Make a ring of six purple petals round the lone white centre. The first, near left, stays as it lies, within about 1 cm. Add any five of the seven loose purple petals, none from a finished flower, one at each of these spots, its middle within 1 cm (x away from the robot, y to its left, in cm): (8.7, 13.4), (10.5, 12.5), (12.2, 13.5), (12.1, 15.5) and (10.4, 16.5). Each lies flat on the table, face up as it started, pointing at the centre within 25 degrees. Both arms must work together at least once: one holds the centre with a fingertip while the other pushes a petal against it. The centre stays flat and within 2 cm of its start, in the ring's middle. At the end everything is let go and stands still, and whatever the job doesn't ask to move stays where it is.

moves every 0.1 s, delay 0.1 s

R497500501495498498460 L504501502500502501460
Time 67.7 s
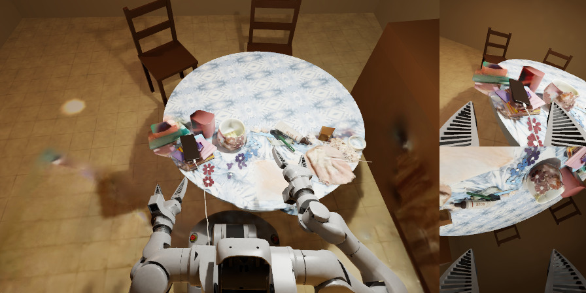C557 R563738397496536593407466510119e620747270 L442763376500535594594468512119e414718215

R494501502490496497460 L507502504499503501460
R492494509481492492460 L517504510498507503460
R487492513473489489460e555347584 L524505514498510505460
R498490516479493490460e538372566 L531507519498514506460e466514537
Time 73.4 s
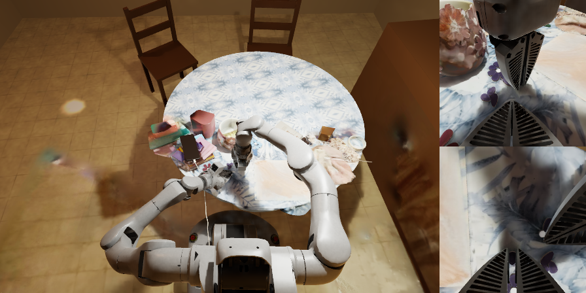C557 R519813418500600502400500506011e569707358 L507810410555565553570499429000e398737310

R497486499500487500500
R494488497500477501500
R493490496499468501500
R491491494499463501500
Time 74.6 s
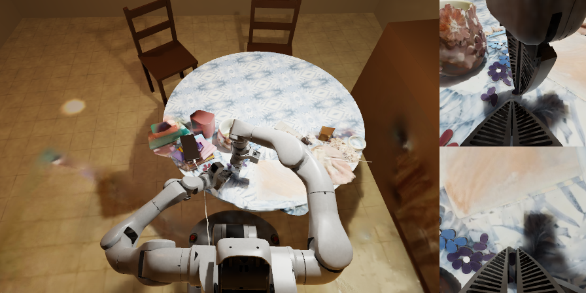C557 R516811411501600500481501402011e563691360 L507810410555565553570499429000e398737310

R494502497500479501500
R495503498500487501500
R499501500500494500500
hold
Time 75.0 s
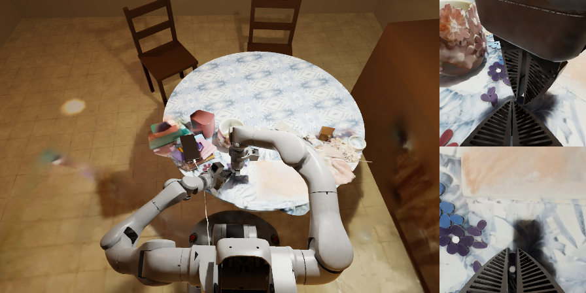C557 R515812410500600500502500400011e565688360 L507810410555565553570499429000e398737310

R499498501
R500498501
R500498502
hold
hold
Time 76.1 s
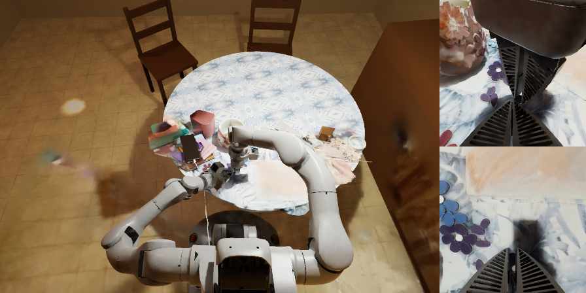C557 R514813411500600501503501400011e564689360 L507811410554565553570499429000e399738311

R500506498 L502503502
R499505499 L502502502
R500503500500500500514 L501501501
R500503499500500500506 L501501501
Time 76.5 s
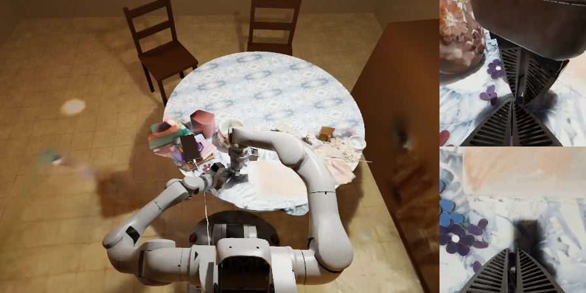C557 R514814410500600500503500400015e564690360 L508813411555565553570499428000e399739311

R501498499
R501494498 L501501500
R503494499500500500506
R504497500500501501506 L501501500
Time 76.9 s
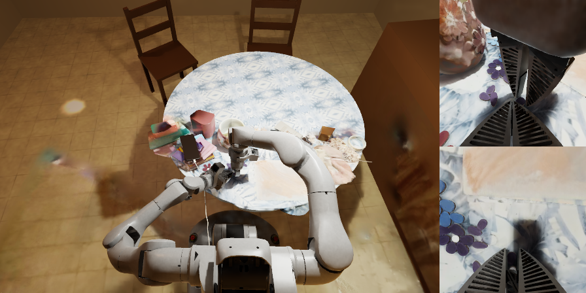C557 R515813410501600500503500400019e565689360 L508813411555565553570499429000e399739311

R502499500 L501502499
L501502499
R498499499 L500502499
R498499499 L500502499
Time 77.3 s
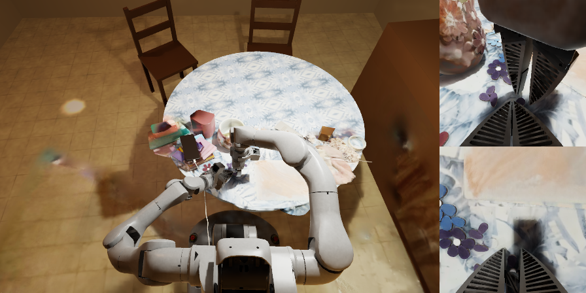C557 R516813410500600501503501400022e566688360 L508813411555565553570500429000e399739311

R498500499 L500502499
L500502499
L500502499
L500502498
L500502498
L500502499
L500502499
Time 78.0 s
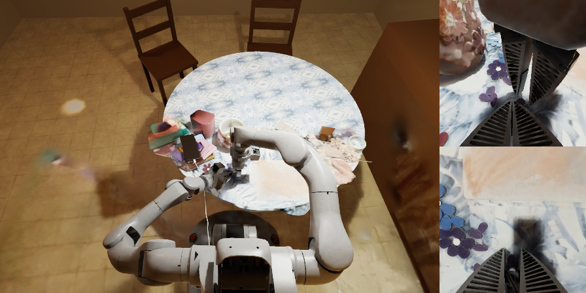C557 R516813410500600500502500400022e566688360 L508813411555564553570500429000e399739311

L500502498
L500502498
L500502498
L500502498
R499501501500500500478 L499502498
R498503502500500500478 L500502499
R499504501499499499495 L500501499
R500505499 L499502498
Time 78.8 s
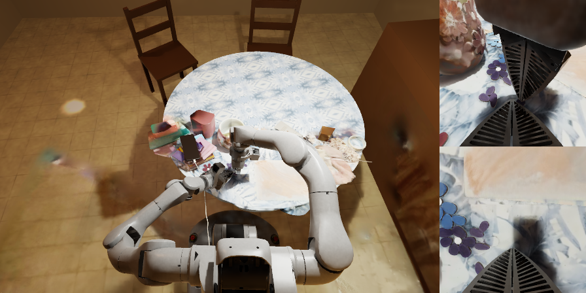C557 R514813410499600500502500400000e565689360 L508813411555564553570499429000e399739311

R503505501 L499502498
R505505501 L499502498
R505504501 L499502498
R505503501 L499501499
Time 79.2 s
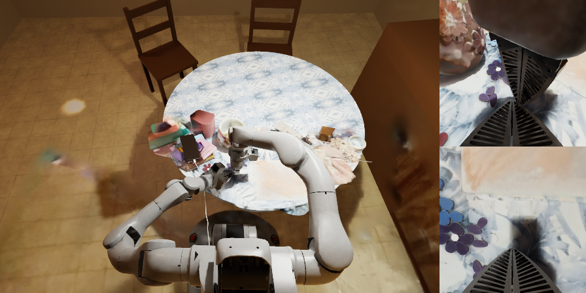C557 R513814410499600499503499400000e564690360 L508813411555564553570499429000e400739311

R505503502 L499501499
R505502502 L499502498
R506502501 L499502498
R505502501 L499502498
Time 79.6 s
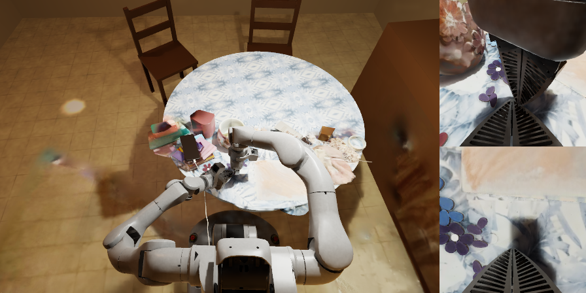C557 R514814411499600500503500400000e564690360 L508813411555564553570499429000e399739311

R504502500 L499502499
R504502501 L499501499
R504502501 L499501498
R504502500 L499502498
R504502500 L499502499
R504502500 L499502499
R504502500 L499502499
R504502500 L499502499
R504501500 L499502499
R504501500 L499502499
R503502500 L499502499
R501501499 L499502499
R500501498 L499502499
R499501498 L499502499
R498501497 L499502499
R497501496 L499502499
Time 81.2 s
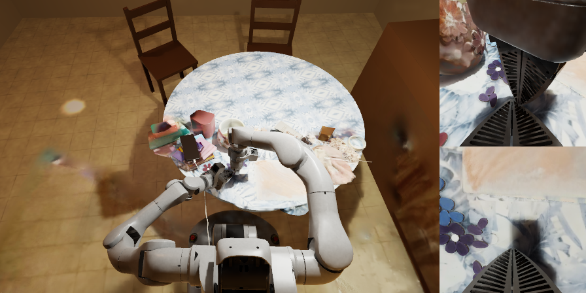C557 R514814411500600500503500400000e564690360 L508813411555564553570499429000e399739311

R497501497 L499502499
R497501497 L499502499
R498501497 L499502499
R498500497 L499502499
R498496497 L499502499
R499492497 L499502499
